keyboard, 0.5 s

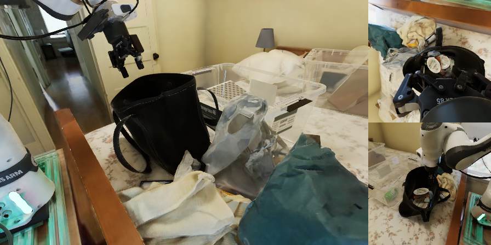R -179 184 671, 33 90 -29, -76 43 49, 87. Camera 532, -2 50 87, 100 4 0

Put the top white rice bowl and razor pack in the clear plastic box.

> d18 f76 w39 k8 q10 l8
